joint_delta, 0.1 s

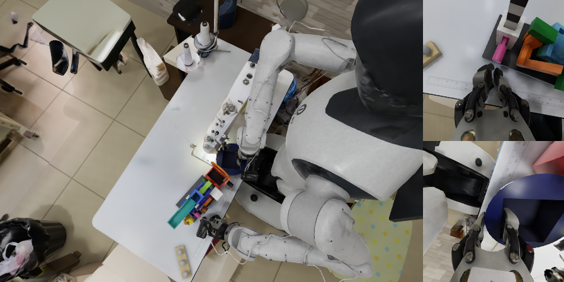R joints -7 -92 -30 -96 -18 -7 54, 168 108 50, -16 19 -97, 91 41 -7, 33. L joints -46 90 63 -112 73 -17 -15, 199 436 27, 74 14 -66, 18 -98 -1, 0. Camera 237 308 1017, 12 -21 -97, -87 -50 0

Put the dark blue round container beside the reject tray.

R496496498511497494496467
